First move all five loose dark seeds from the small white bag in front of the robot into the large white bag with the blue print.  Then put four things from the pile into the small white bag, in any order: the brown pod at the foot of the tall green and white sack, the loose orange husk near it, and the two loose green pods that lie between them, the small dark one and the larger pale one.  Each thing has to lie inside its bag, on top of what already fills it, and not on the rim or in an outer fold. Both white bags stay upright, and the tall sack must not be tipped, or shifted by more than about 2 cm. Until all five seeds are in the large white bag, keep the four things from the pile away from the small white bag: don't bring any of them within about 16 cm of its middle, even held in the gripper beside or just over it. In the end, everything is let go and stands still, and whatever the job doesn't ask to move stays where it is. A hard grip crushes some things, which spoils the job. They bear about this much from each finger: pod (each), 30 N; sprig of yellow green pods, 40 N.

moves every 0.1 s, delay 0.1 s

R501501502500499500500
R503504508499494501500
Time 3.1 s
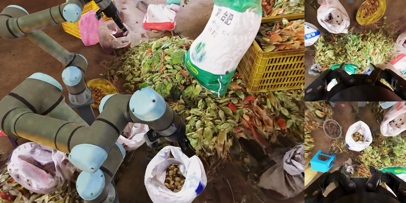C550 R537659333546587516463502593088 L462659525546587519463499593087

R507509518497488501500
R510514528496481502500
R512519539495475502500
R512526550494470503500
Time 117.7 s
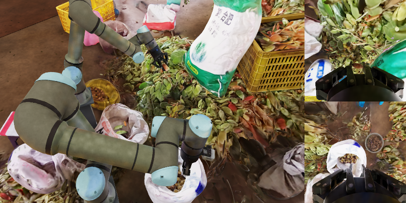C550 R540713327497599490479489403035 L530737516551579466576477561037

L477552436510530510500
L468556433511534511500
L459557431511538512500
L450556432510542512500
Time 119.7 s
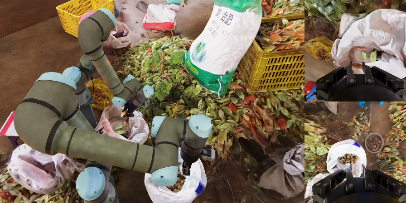C550 R540713327497599490479489403035 L454788458444583503526521406037

hold
L497506499
L489523498
L477543498
L466555500
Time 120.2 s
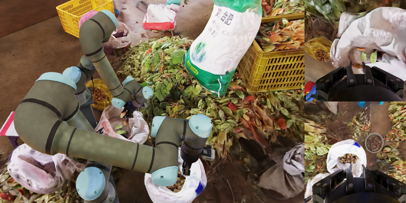C550 R540713327497599490479489403035 L452793458444583503526521406037

L461554503
L463544504
L473529504
L487513502
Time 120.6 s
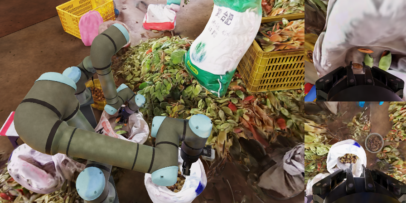C550 R540713327497599490479489403035 L439811459444583503526521406037

L496503500
hold
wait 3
L500499500500499500507
L500499500500499500507
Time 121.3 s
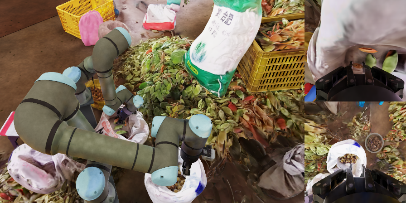C550 R540713327497599490479489403035 L437813459444583503526521406037

L500499500500499500507
L500499500
L509487500
L517475500
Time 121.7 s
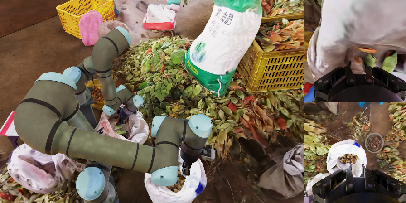C550 R540713327497599490479489403035 L437812459444583503527521406044

L528462499
L530457499
L529452498
L526450499
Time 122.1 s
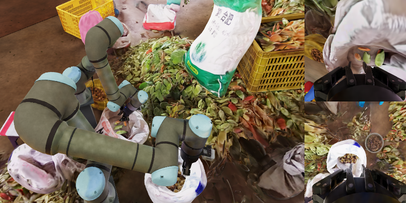C550 R540713327497599490479489403035 L446799459444583503527521406044

L522449499
L520448499
L517447499
L517446499
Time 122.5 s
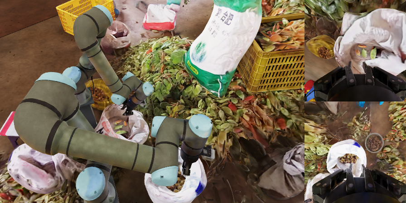C550 R540713327497599490479489403035 L454781458444582503527521406044

L511466500
L506485500
hold
hold
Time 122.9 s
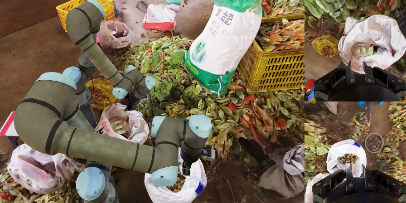C550 R540713327497599490479489403035 L457769458444583503527521406044

hold
hold
hold
hold
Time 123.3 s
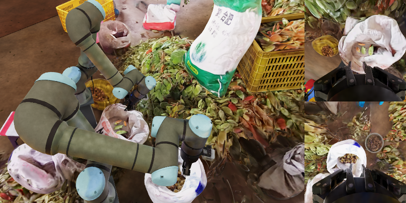C550 R540713327497599490479489403035 L457769458444583503527521406044

hold
hold
hold
hold
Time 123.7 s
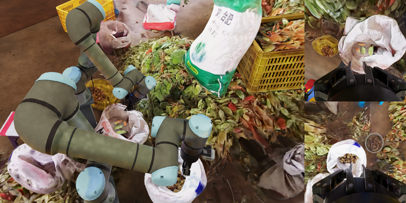C550 R540713327497599490479489403035 L457769458444583503527521406044

hold
hold
hold
hold
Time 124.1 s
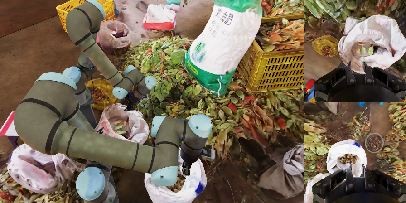C550 R540713327497599490479489403035 L457769458444583503527521406044

done
